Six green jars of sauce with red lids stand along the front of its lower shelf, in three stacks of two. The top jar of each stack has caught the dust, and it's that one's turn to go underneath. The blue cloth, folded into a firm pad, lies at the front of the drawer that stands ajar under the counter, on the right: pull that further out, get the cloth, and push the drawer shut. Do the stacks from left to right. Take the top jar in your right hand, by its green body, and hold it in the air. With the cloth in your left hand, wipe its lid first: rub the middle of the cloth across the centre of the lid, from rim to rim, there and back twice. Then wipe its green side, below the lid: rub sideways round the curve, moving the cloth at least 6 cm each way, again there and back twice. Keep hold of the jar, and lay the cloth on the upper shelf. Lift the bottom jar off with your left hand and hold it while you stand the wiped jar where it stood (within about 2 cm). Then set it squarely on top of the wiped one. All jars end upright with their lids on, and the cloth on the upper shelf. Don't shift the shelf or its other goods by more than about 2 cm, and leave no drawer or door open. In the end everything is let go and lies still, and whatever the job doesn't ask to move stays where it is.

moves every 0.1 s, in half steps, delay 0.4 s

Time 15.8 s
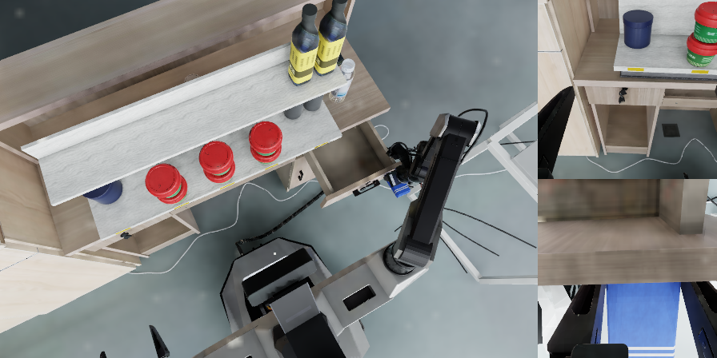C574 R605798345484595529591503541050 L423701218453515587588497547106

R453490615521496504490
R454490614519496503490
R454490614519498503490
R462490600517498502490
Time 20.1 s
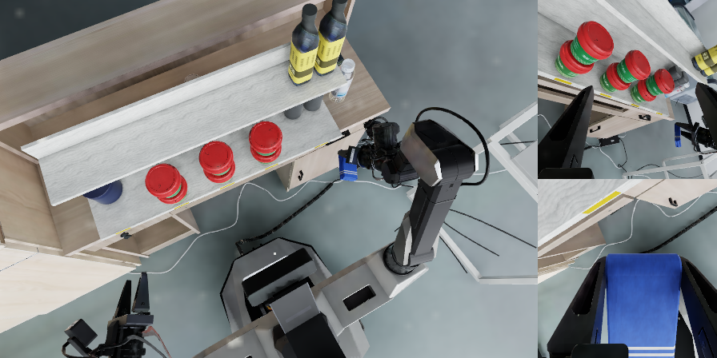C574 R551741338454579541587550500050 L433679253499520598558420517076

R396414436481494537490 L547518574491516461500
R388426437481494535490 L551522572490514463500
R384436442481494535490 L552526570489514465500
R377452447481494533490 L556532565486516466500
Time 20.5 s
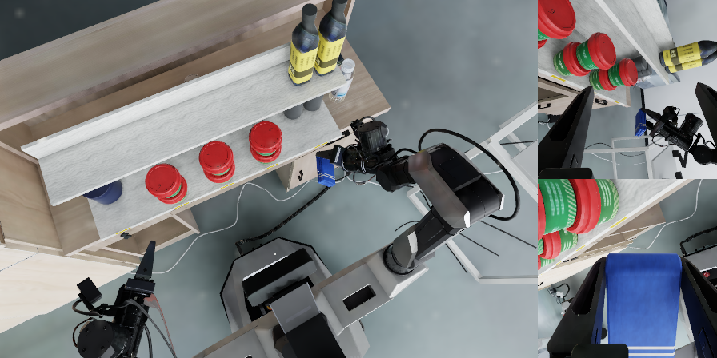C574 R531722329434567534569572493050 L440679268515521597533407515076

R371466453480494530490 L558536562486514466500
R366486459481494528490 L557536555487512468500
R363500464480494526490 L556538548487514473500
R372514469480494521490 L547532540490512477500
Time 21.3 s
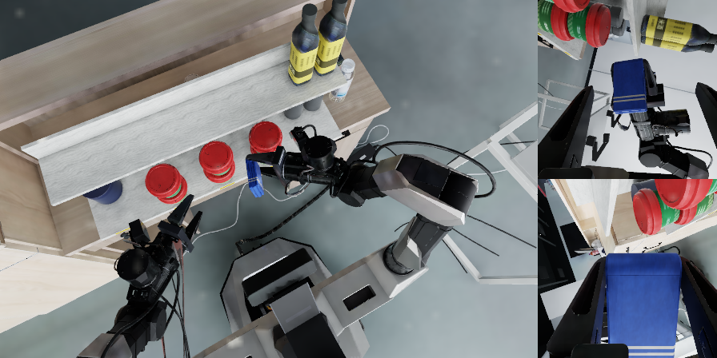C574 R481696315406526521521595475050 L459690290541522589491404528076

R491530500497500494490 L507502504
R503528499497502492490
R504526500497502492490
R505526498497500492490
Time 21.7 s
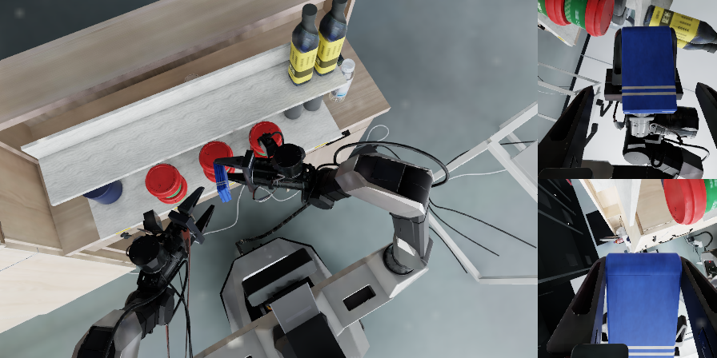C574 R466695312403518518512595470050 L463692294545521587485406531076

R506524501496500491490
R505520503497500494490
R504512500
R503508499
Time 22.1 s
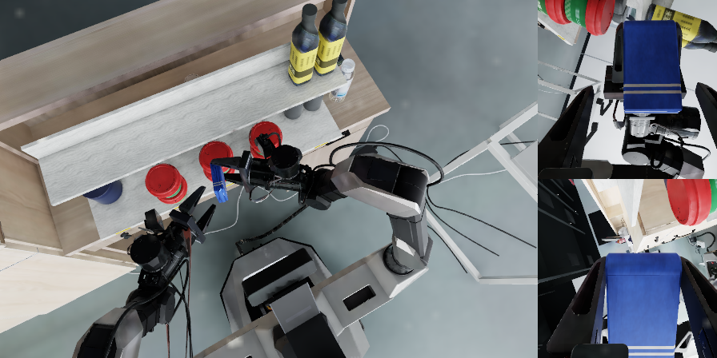C574 R466695312403518518512595470050 L463692294545521587485406531076

R500504500
hold
hold
hold
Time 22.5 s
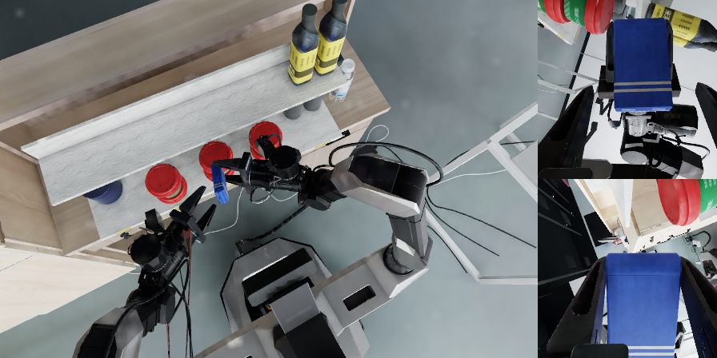C574 R466697311404521518515594469050 L464692294546521586485406531076

hold
L506504514
L513508527
L519514537
L522514541
L522512541
L521512538497500501500
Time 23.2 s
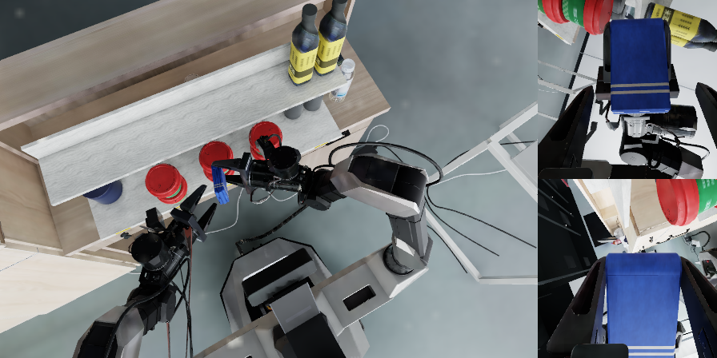C574 R466698311404521518515594469050 L465693296546521586485406531076

L511508522
L505504507
hold
hold
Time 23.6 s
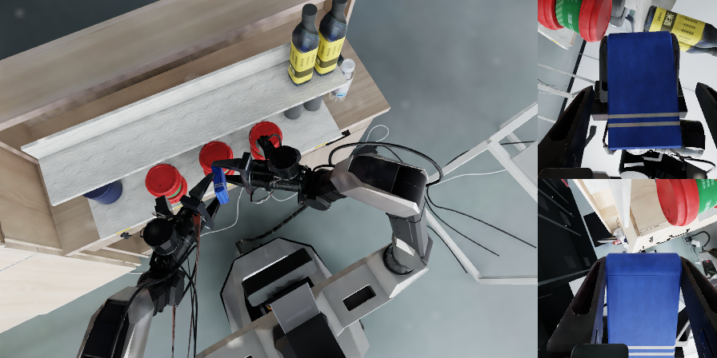C574 R466698311404521518515594469050 L469695304546521586485406531076

L498500499500500500460
L498500499500500500460
L498500499500500500469
L498500499500500500484
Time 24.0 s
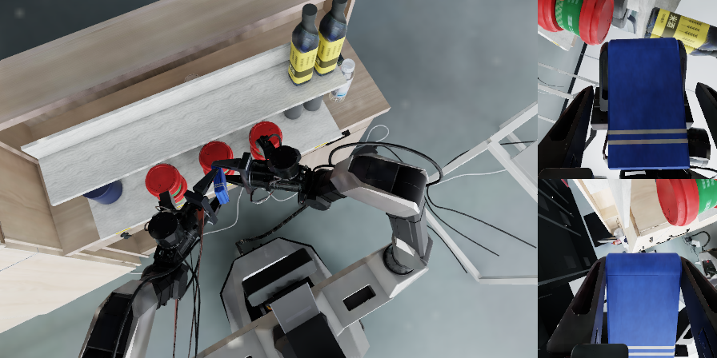C574 R466698311404521518515594469050 L470695305546522586485406531076

L500500500500500500484
L500500500500500500484
hold
hold
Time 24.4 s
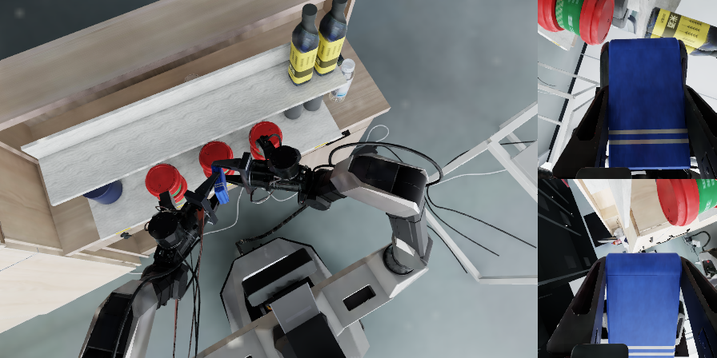C574 R466698311404521518515594469050 L470695305546522586485406531049

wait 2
R500500500500500500540
R500500500500500500540
R500500500500500500540
R500500500500500500528
R500500500500500500514
R500500500500500500506
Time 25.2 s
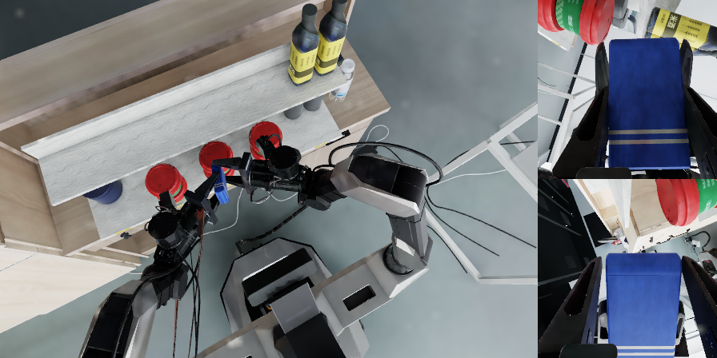C574 R466698311404521518515594469077 L470695305546522586485406531049

hold
hold
hold
R520496497 L490496484
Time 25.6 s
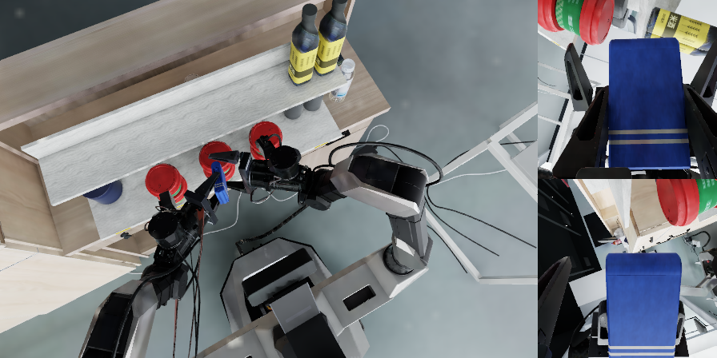C574 R466698311404521518515594469105 L470695305546522586485406531049

R538492493 L483492468
R553490485510500494500 L466478439504506509490
R559484479520498492500 L449466424511512522490
R526498473540496480500 L444460430518520539490
R494518472554496470500 L451462447523528551490
R466528462560492463500 L455462465525532556490
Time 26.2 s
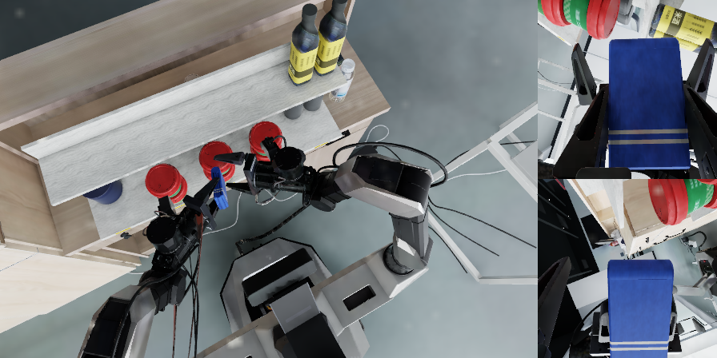C574 R472699310405524518518594471105 L468695299548523585489406532049

R460534461561492462500 L458460473527532557490
R453538460561492462500 L460460477526530554490
R451542461561492462500 L462462478526530554490
R444546464562492460500 L462462478525532556490
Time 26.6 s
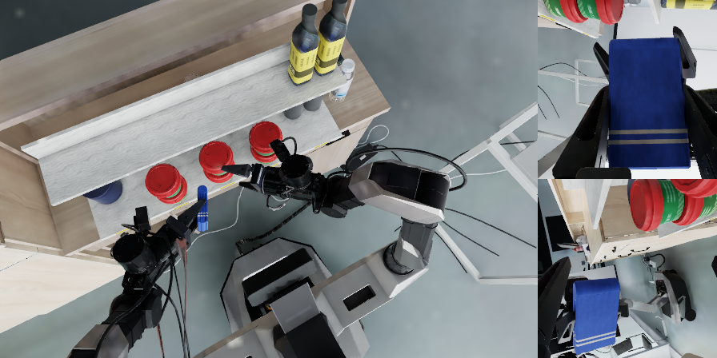C574 R474701307410534527537593505105 L459690287557529577527405516049

R440550469560492459500 L462462478525532556490
R424552476560492459500 L462460478525532556490
R414558482562492458500 L465462477525532556490
R401560496558494463500 L465462477525532556490
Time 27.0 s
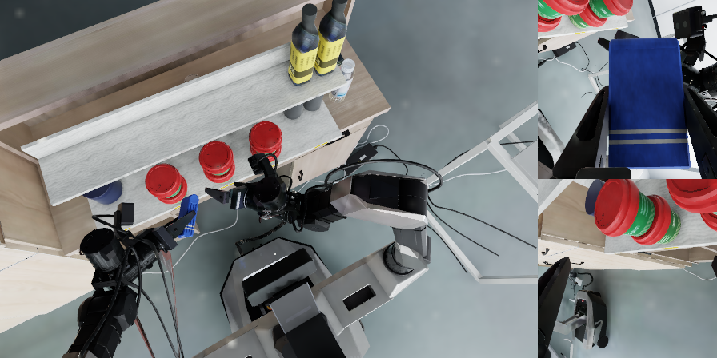C574 R466708303420542542559568544105 L453685281561541568564424489049

R394566504553496464500 L465464477523532555490
R413558507539498473500 L465468480521530551490
R436550502526498480500 L468470483520528549490
R470534498514498487500 L475480487515518535490
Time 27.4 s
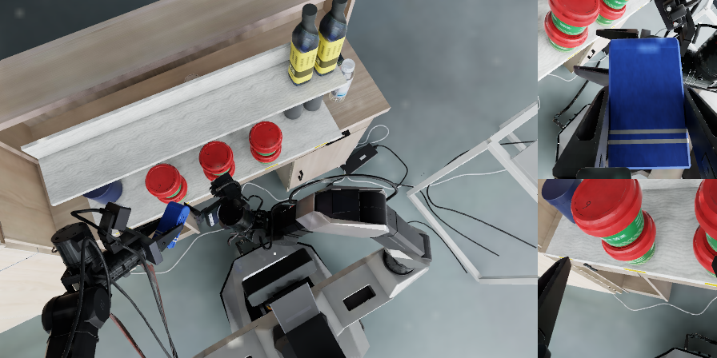C574 R451714302429540558569525568105 L446679276558553562581460458049

R487514495 L482484491510512523490
R497502496 L489492494505506512490
R497496496 L496494500
R499496497
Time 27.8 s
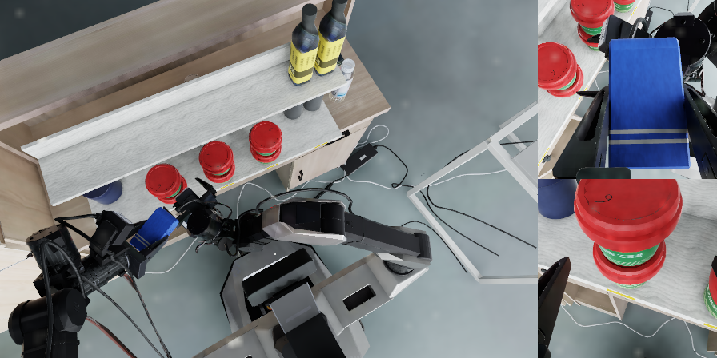C574 R439723303434538565570500571105 L441673272551563559579495439049

R499496497
hold
hold
hold
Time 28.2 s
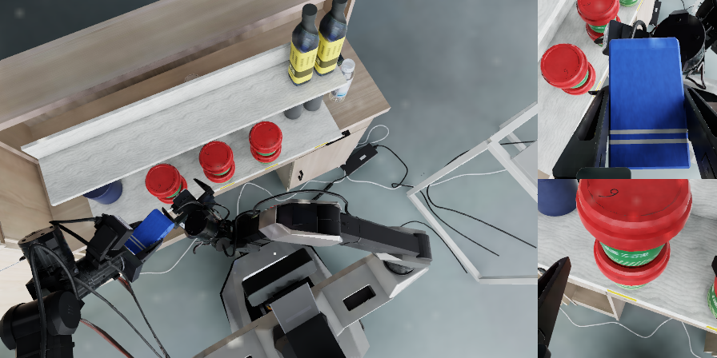C574 R438723303434538565570499571105 L440673271549564559577499437049

hold
R486510509
R475520518
R466532527
R465542533
R465540536
R469534533
R474528529
R477526526
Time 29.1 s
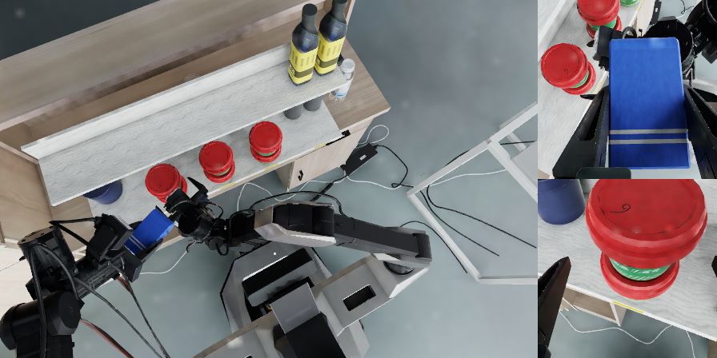C574 R432725306434536565570500571105 L440673271549564559577499437049

R486520518
R494514508
R499510502
R499504502
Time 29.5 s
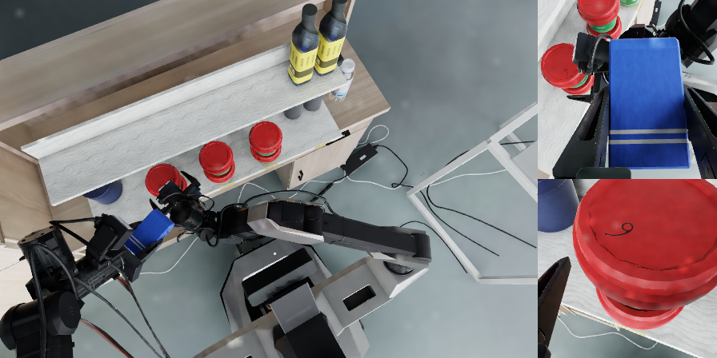C574 R427728311434537566570500571105 L440673271549564559577499437049

R499504502
hold
hold
hold
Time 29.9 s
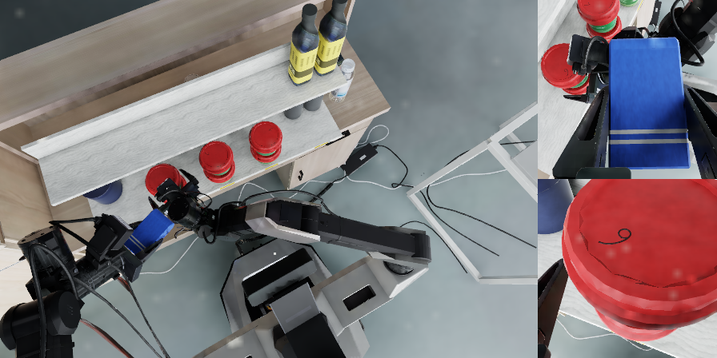C574 R426730312434537566571499571105 L440673271549564559577499437049

hold
hold
R500500500500500500460
R500500500500500500460
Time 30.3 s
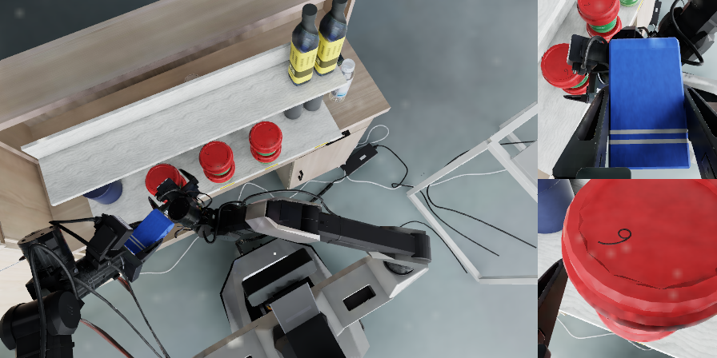C574 R426730312434537565570500571105 L440673271549564559577499437049

R500500500500500500465
R499500497499500502483
R499500497499500502483
R499500497500500500483
hold
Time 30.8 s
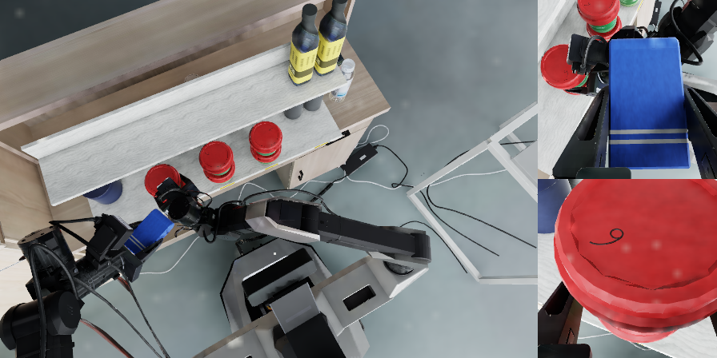C574 R426730313434537565570499571075 L440673271549564559577499437049

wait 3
R500488500
R500474500
R516464486500494500490
R531456471499488502490
R556450444500478504490
R572446418502470505490
R587430412501460507490 L516504499
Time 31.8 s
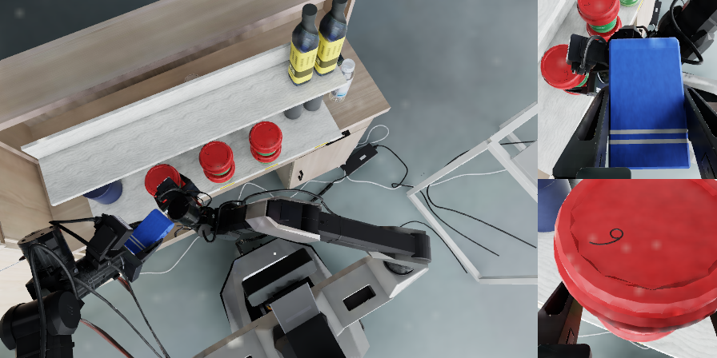C574 R428730312434539564569498572075 L440673271549564559577499437049

R593416418500450509490 L533506501
R590392452500442513490 L569512498
R583376480499436515490 L595514495
R576370510499438515490 L614514498500506500490
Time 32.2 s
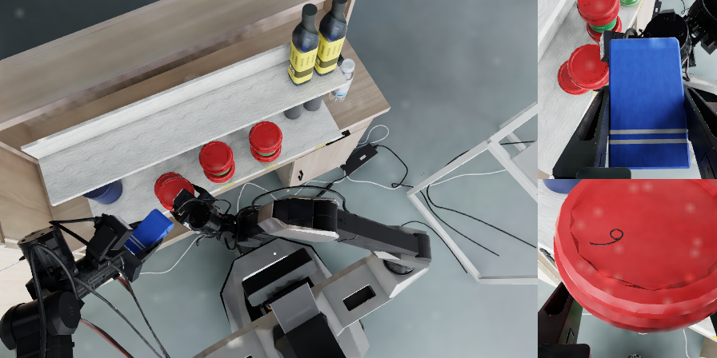C574 R441730298424543549552497585076 L439673272548564560578500438049

R572372526502440514490 L616514502500508500490
R565380527502446514490 L603510511501508498490
R559390526502452514490 L589510515500506500490
R539408525502466514490 L568510517
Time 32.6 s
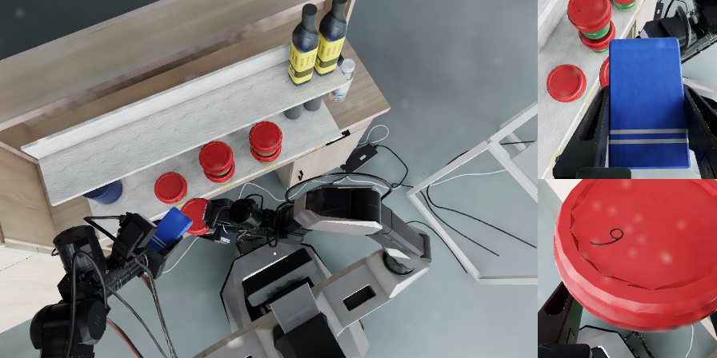C574 R457718287411544505506501600076 L453675273546565560580500440049

R525426522502476513490 L558508514
R510452514504488509490 L532502508
R500468509503498508490 L515498501
R496474503503500508490
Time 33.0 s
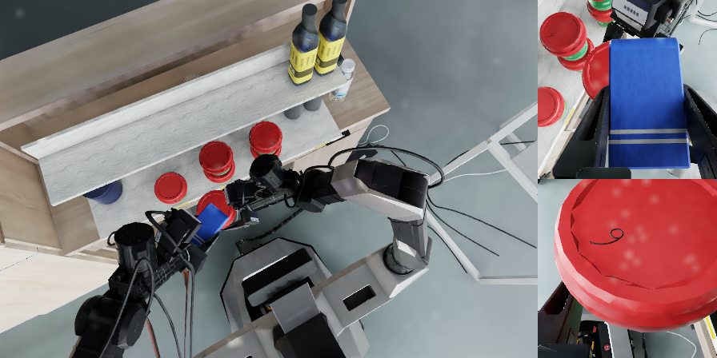C574 R470703289414541469468504595076 L471677276547565560578500438049

R496476503503500508490
R496476503503500508490
R496476503503500508490
R497480501503500506490
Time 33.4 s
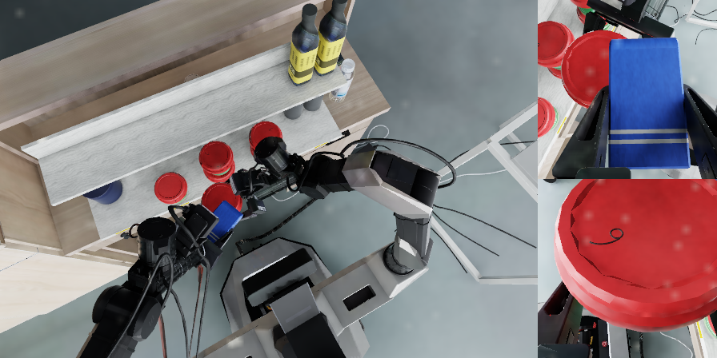C574 R471701290415541467465503594076 L473677277548565559578500437050

R497486501
R498492499
R498496499
hold
hold
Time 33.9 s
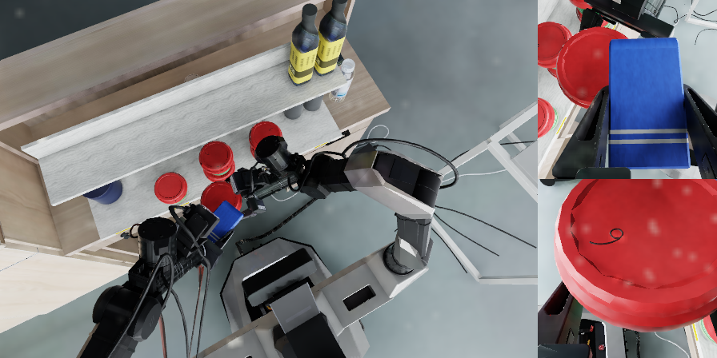C574 R470699291414539468466501594076 L474677277548565559578500437050

hold
L505514507
L510526514498502499490
L514536516
L513540518
L508532511
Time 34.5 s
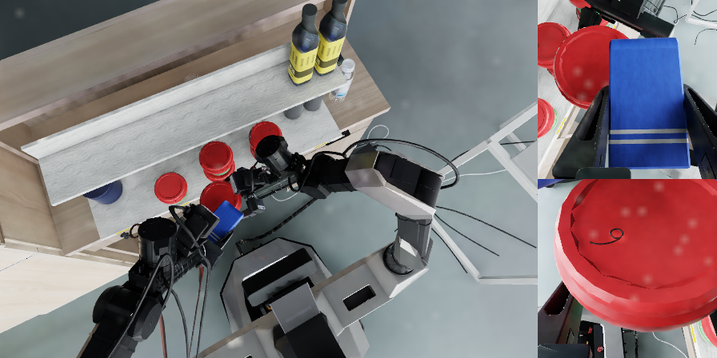C574 R470698291414539468465501594076 L474677277548564560578500437050

L503526504
L500522500
L498522499500498500490
L494518508
